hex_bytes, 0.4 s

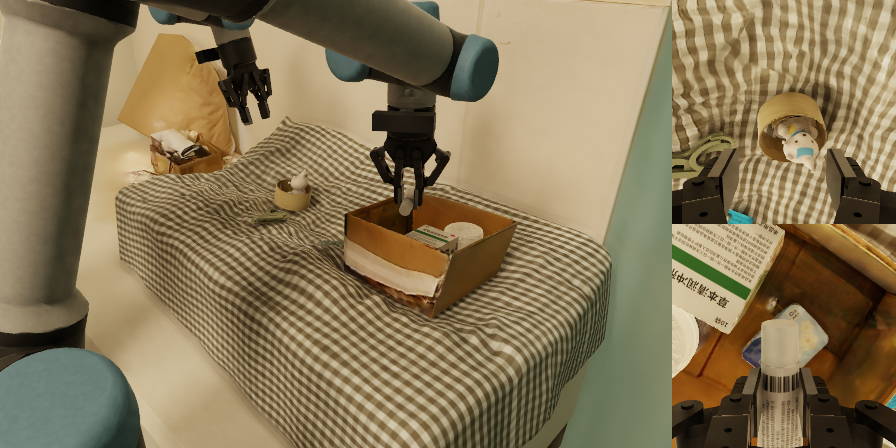R 123 396 811, 3 100 -8, -96 5 28, 19. L -176 358 1142, 25 95 -18, 57 1 82, 48. Camera 699, 0 48 88, 100 0 0

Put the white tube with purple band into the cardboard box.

7FC802A01800800800FFC8008008008008008006FF
